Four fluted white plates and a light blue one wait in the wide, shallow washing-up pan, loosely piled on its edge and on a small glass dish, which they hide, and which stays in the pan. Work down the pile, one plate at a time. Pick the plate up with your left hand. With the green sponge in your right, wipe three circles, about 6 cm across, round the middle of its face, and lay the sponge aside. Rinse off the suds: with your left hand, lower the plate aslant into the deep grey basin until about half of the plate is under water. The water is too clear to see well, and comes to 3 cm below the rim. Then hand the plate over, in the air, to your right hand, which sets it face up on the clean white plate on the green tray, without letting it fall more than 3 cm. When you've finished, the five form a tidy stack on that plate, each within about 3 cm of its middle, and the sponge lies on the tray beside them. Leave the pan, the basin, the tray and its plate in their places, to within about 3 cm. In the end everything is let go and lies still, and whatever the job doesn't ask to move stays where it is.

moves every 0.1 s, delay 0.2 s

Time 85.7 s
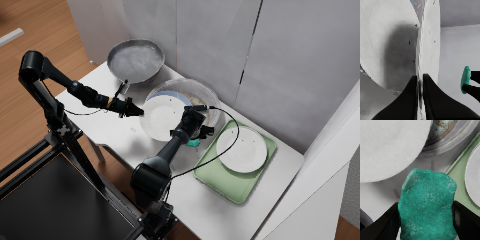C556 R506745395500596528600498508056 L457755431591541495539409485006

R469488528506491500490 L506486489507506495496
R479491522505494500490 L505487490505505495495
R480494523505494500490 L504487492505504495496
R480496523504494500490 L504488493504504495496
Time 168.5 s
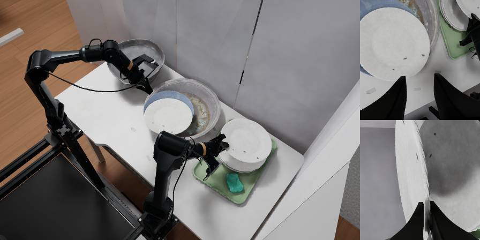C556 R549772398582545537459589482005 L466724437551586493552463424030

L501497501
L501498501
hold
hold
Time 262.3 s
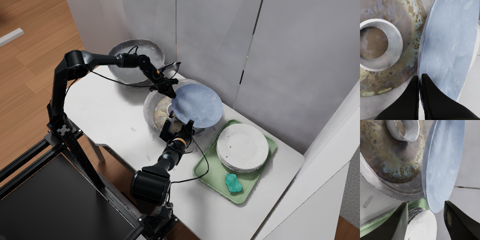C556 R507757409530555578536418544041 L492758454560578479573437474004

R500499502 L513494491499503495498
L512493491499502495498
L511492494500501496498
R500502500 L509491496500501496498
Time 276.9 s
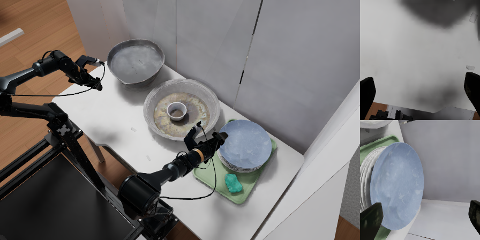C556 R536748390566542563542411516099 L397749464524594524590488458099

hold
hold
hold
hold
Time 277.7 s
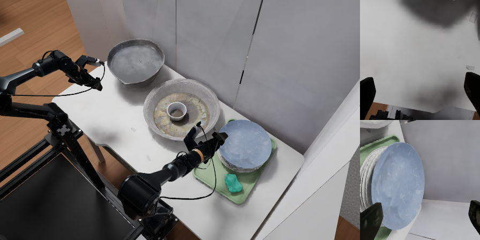C556 R536749390565542563542411516099 L397749464524594524590488458099

hold
hold
hold
hold
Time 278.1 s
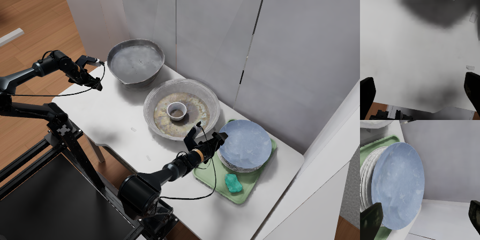C556 R536749390565542563542411516099 L397749464524594524590488458099

done
